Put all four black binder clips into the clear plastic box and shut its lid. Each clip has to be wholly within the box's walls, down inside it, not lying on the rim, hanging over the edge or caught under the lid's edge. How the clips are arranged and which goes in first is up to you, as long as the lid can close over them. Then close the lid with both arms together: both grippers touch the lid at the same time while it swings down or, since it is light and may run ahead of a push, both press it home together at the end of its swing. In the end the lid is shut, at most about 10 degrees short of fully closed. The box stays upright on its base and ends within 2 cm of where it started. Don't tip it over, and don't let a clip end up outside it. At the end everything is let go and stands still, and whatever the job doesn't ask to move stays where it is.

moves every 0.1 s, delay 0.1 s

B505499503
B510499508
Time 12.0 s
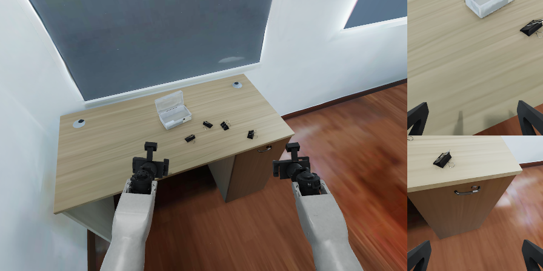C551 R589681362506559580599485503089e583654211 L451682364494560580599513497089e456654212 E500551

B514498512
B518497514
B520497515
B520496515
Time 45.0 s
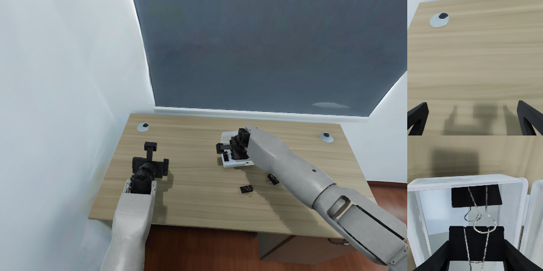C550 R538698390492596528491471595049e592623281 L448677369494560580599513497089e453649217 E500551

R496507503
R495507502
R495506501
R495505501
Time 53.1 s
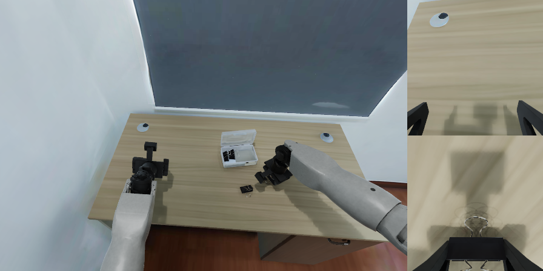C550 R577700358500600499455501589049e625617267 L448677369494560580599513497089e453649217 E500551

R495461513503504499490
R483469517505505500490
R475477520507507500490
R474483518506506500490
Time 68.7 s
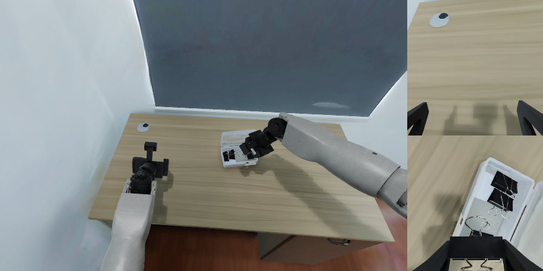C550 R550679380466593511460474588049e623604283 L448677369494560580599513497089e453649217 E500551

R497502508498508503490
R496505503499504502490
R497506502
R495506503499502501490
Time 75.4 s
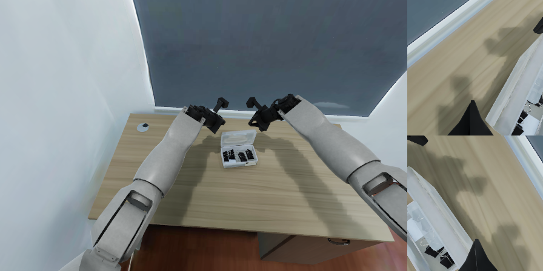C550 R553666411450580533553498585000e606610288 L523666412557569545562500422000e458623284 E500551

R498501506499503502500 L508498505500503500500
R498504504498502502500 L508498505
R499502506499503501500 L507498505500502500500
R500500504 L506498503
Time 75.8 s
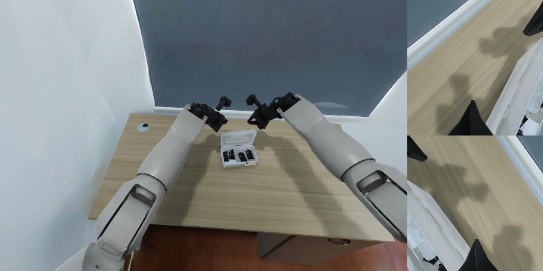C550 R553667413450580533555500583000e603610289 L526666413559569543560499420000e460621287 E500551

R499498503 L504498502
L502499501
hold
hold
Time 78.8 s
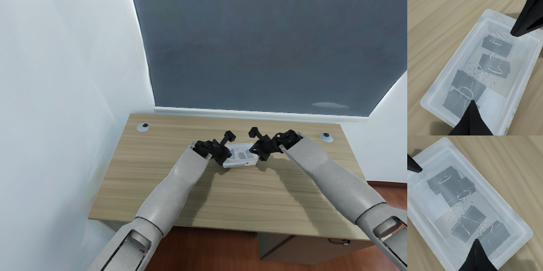C550 R555690389449578535556500583000e613624268 L530690387560568543558501418000e456637264 E500551

R502508495 L499511494
R501507495 L499511494
R501507495 L499511493
R501507495 L498511493
R501506496 L498511493
R501506496 L498511494
R500506496 L499511494
R501500497499500500500 L498505495
R502494499 L498499496
R507477496500500502540 L492482493500499499540
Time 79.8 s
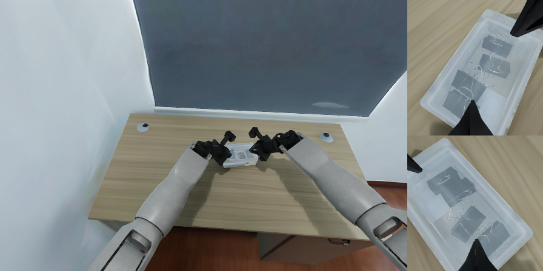C550 R555690388449578535556500583000e614624266 L530690386559568543558501419000e454637263 E500551

R512460494502500505540 L488466490503500496540
R519447491505500506540 L481455486505500493540
R525446489505501506540 L473455484505499492540
R519457489504500505540 L478467483504499494540
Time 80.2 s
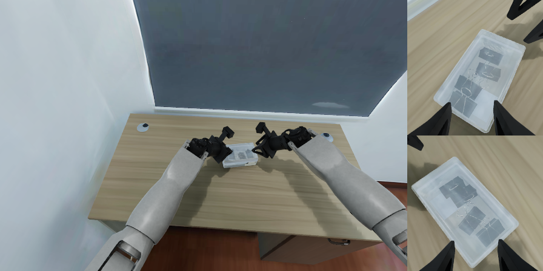C550 R560672385443572539557501582056e622622262 L525673382565560547558502419056e449639258 E500551

R513472489503499503534 L486479485502500496534
R505488493501499501518 L493492491500500498517
R501496496500500501506 L498497496499500499506
R499497500
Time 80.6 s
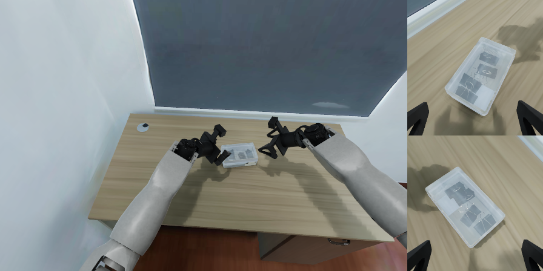C550 R564666382441570540557501582089e628621257 L521668379566557548558502418089e443641252 E500551

R499496501
R499496501
R499496501
R500496502
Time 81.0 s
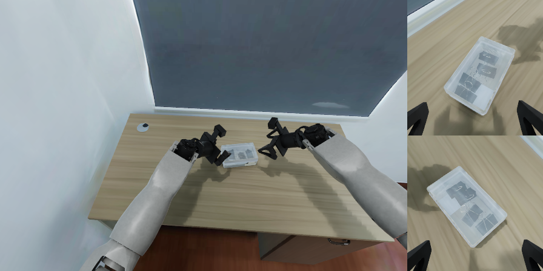C550 R563666382441570540557501582089e628621257 L521668379566558548558501419089e443641252 E500551

R500498501
hold
hold
hold
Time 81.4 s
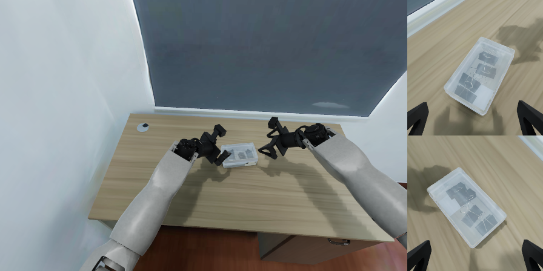C550 R563666382441570540557501582089e628621257 L521668379566557548558501419089e443641252 E500551

hold
hold
hold
hold
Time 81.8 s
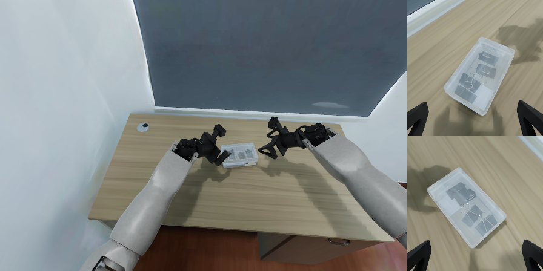C550 R563666382441570540557501582089e628621257 L521668379566557548558501419089e443641252 E500551

hold
hold
hold
hold
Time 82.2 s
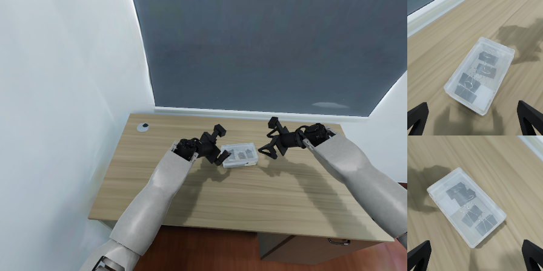C550 R563666382441570540557501582089e628621257 L521668379566557548558501419089e443641252 E500551

done
